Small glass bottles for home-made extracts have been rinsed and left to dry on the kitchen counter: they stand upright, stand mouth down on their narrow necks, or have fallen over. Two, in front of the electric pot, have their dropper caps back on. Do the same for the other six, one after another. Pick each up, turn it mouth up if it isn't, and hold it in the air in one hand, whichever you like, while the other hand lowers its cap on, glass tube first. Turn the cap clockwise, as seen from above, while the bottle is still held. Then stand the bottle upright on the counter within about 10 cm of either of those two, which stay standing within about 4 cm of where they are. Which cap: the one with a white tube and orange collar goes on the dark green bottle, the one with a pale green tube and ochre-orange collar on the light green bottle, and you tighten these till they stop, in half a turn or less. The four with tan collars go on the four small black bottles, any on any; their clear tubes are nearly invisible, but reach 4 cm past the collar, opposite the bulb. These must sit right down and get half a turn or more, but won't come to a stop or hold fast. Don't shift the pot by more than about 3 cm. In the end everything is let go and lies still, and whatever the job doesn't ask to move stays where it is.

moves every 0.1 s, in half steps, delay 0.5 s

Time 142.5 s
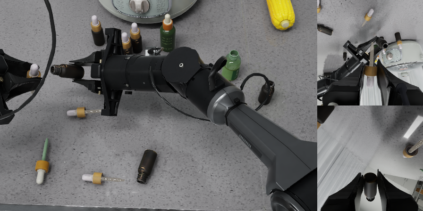C559 R453654357416544533492550414022 L444630340561565546449488585019

R476428429454464546490 L496434525504474444490
R481422432456462550490 L493432526502474443490
R486416432460462551490 L489432526502474443490
R492420437471466543490 L493440521504482453490
R495424444483472534490 L500450518505488464490
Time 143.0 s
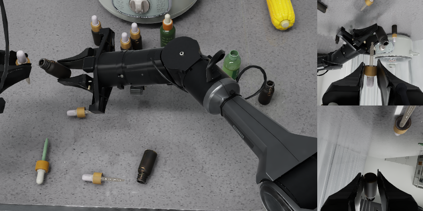C559 R448651354408535518490522403022 L441625341566551555436501577019

R498428447491476527490 L506458514504492471490
R499430450493478523490 L506462514505494473490
R501432451493478523490 L506462514505494473490
R501432451493478523490 L506462514504494475490
R500436453495480522490 L507466513505496478490
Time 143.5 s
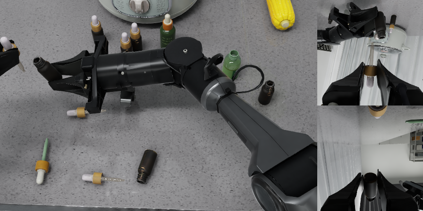C559 R445649351402521503496499400022 L439620343567538564428514568019

R500446460497482519490 L506472510503496481490
R501462467498486512490 L504478509503498486490
R501482476498488508490 L503486506501500489490
R500494487498492504490 L503492504
R499502493 L502496501
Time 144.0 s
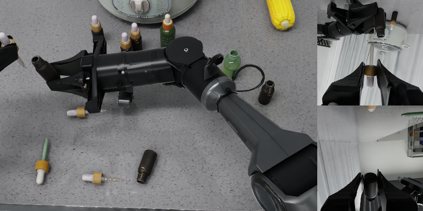C559 R445646349401516500499496400022 L439618344567534566427517566019

R501504498
R499506502
R499506502
R499506502
R499506502
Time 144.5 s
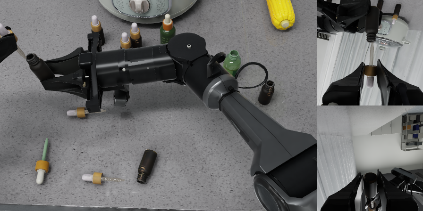C559 R445639345401509493506495400022 L439615346568529567427521565019

R499504502
hold
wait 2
L502500501499500502490
L504498502
L505498503500500504490
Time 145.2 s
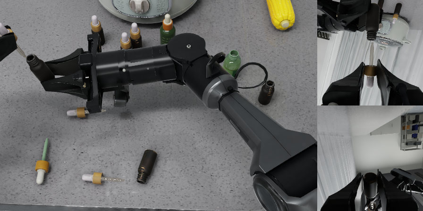C559 R445640345401509493507495400022 L439615346568528567427521565019

L507502504499500506490
L505504503499500506490
L503506504
L501512503
L503518504
L503518504
L503522504
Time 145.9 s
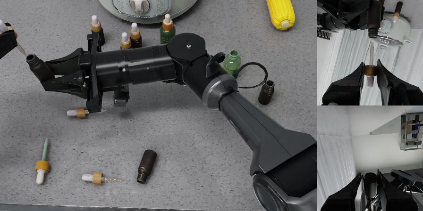C559 R445640345401509493507495400022 L439614346569529567427521566019

L504524502
L504522502
L504522502
L505522503
L504520502
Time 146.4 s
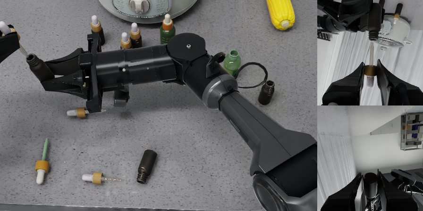C559 R445640345401509493507495400022 L440615346569530566427520566019

L504520502
L506522501
L506522501
L506524501
L504524500
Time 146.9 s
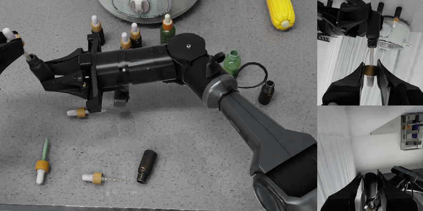C559 R445640345401509493507495400022 L440618346568530567427520565019

L504522500
L506522501
L506524501
L504524500
L505524498
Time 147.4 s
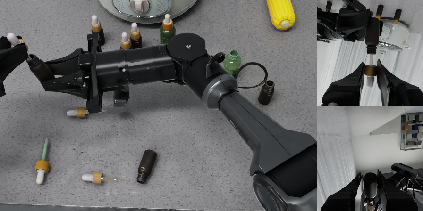C559 R445640345401509493507495400022 L441621346568530567427520565019

L505526498
L505524498
L505526498
L505528498
L505528498
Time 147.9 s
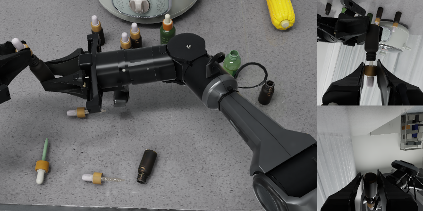C559 R445640345401509493507495400022 L442624346568530567427520565019

L504522497
L504516497
L503514499
L504514497
L502514496
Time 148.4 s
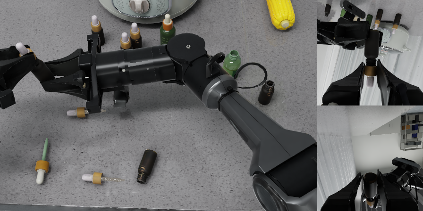C559 R445640344401509493507495400022 L442626346568529567427520565019

L502510496
L502510496
L502508496
L502508496
R501496498 L502506496
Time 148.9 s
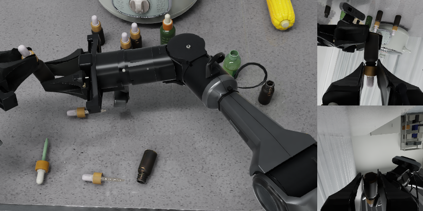C559 R445640345401509493507495400022 L443627346568529568427520565019

R501494498 L500500500500500500490
R500494500
R500494500
R500494500
R500494500 L500500500500500500518
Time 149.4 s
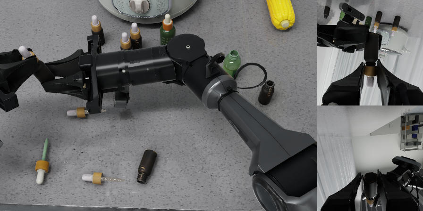C559 R445641345401510493507494400022 L443628346567530568426520565019

R500494500 L500500500500500500518
R500494500 L500500500500500500512
L502494501
R498510499 L502492501
R498512499 L502492501
R499512497502500496490 L500494500505504507517
R500512496504500497490 L500494496509508518517
R501514494506500497490 L502496492513514527508
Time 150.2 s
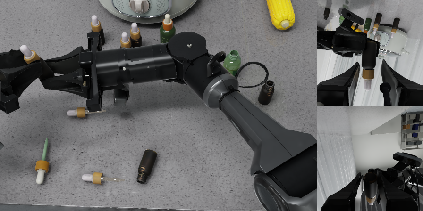C559 R445639345401509493507495400022 L443629346567530568426520564035

R500514491511500497490 L503498490517518533500
R501514489511498497490 L505496487517522538500
R501512489513498497490 L506496485517524540500
R500514487511498497490 L506498483517524540500
R500514487513498497490 L504500484517524540500
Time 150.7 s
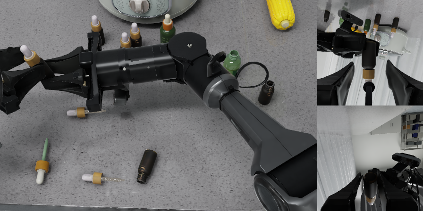C559 R445639345401509493507496400022 L443629345567533567427515566051

R500514487513498497490 L503498486517522540500
R498514486513496497490 L501496485517522540500
R499512484511496497490 L501496485517522540500
R498512483511496497490 L500496487519524541500
R498514481513496496490 L500496487518524543500
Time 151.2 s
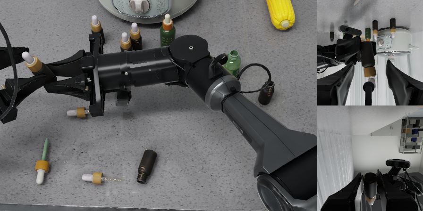C559 R446640344401510493507503400022 L443629343567544560437490577051

R498516481513496496490 L497498487518522543500
R498518481513496496490 L497498489518522543500
R498518481513496496490 L496498491518522543500
R497518480513494496490 L495496493520522544500
R497518480513494496490 L492496494520522544500
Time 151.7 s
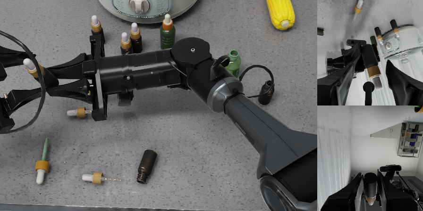C559 R447640342401511494508511401022 L445630340564556553458468585051

R497518480513494496490 L492498494520522544500
R498520479513494496490 L492498494518524543500
R498520479513494496490 L492500494518524543500
R499520479515494497490 L491500495518524543500
R499518479516494495490 L490500497520524544500
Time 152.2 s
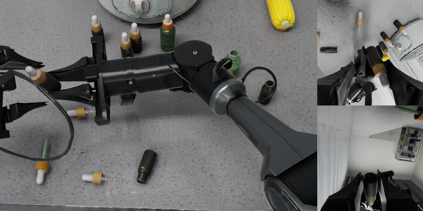C559 R447641341401512494508519402022 L446632336557569545485454588051

R498518479516494495490 L489498499520524544500
R499518479513494496490 L490498502520522544500
R498520479513494496490 L490498502518522543500
R498520479513494496490 L488498505518520539500
R498518479512494495490 L486496506517518536500
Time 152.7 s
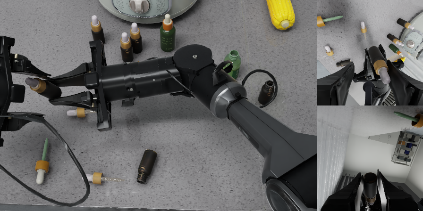C559 R448642339401514493511528405022 L447633332545580540515449585051

R498516481509494496490 L485494512517510524500
R497514485505494496490 L485492517516504517500
R497514485502494496490 L485490519515500510500
R497514485502494496490 L485490519513500509500
R497512485502494496490 L485490519514500507500
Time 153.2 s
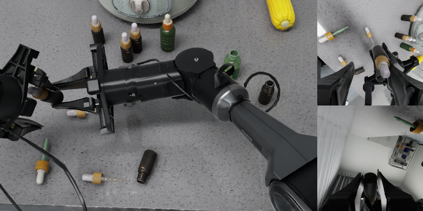C559 R448643338401515493512536407022 L449635329532587537542452577051

R497512487 L485490519514500507500
R497510489 L488488519512500506500
R499508493 L492490516510498503500
R500506496 L495492511506500501500
R501504498 L499494506
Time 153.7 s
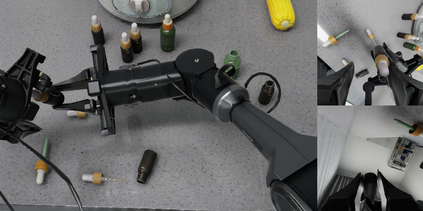C559 R448644337402516493513538408022 L448635328528589536548454575051

L498496504
L499496502
hold
hold
hold
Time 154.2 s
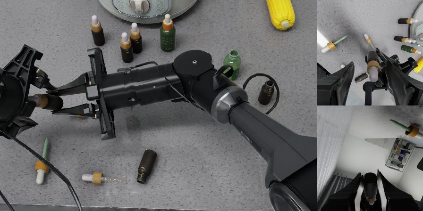C559 R448645336402517491515539409022 L447635330526588540550452573051

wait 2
L499500502501500498492
L498500504502500496492
L499500502493472483494
L500502500482442466500
L501504498474418455500
L502506496469410450500
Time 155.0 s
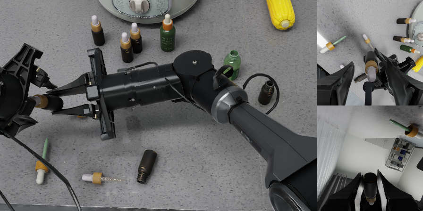C559 R448645336402517491515539409022 L447634331526587541550452572050

L504506497477438466492
L501508498487468482492
L499508497494490495485
L499508497496496498485
L502508496496496498485
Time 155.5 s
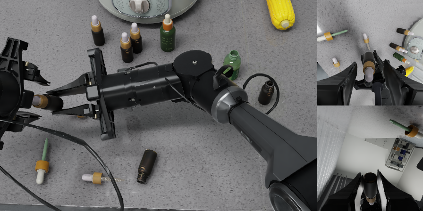C559 R448645336402517491515539409022 L446633331527586543518452586043

L502508496496498498486
L500504500498498499488
L500504500498498499488
L501504498498500499492
L500504500498500499492
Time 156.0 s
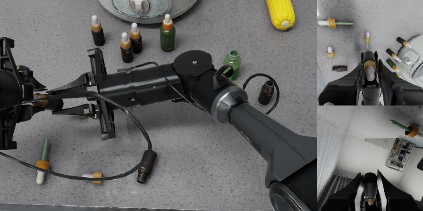C559 R448645336402517491515539409022 L446633331527586543496457590021

L502506501500500500492
L504508505
L503508504511540522490
R500496500 L503506504525580542490
R500494500 L503504504536612557490
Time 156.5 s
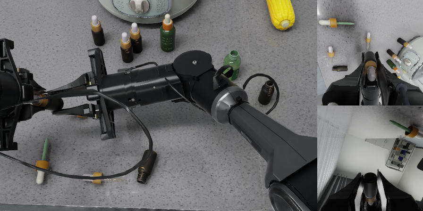C559 R448645336402517491515538409022 L446634331527586543494457590019

R500496500 L503504504539622563490
R500494500 L503504504539624563490
R500496500 L503504504539624563490
R500496500 L503504504539626565490
R500496500 L503504504539626565490
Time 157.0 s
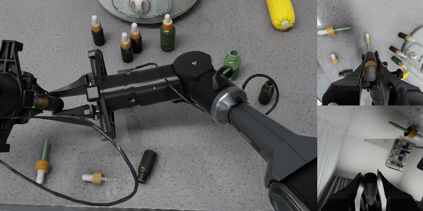C559 R448646336402518491515538409022 L446634331527587542522452585019

R499496502 L503504504539626565490
R500496500 L503504504539626565490
R500496500 L501502503539626565490
R500496500 L501502503539626565490
R500496500 L501502503539626565490
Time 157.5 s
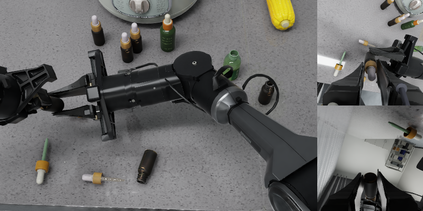C559 R448646336402518491516538409022 L447635330527586542591463518019

R500496500 L501502503539626565490
R500496500 L503502504539624565490
R500496500 L503502504539624565490
L501502503538624567490
L501502503539626568490
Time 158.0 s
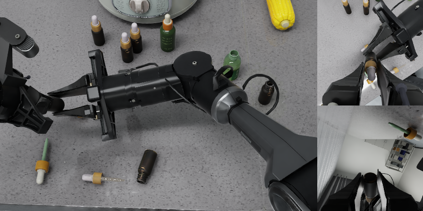C559 R448646336402518491515538409022 L447635330527587542574509433019

L501502503525586547490
L501504503514546525490
L501504503504516509490
L501504503500506504490
L501504503
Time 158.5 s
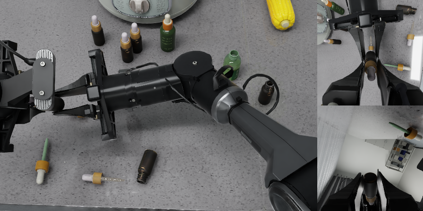C559 R448646336402518491515538409022 L446635330527587542487546412019

L501504503
L501504503
hold
hold
hold
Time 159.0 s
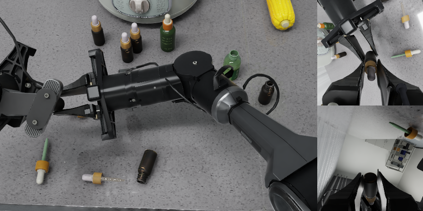C559 R448646336402518491515538409022 L446635330527587542456550425019

R497498496
hold
hold
L498502499500500500524
L498502499500500500524
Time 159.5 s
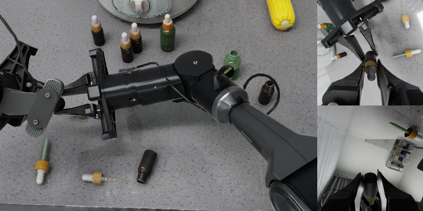C559 R448646336402518492515538409022 L446635331527587542456549425019

L498500499500500500516
R503508511 L501494498
R504512513498506499490 L501494498
R506510514498506499490 L501494498
R506510514498506499490 L501494498
R505512512 L501494498490466481500
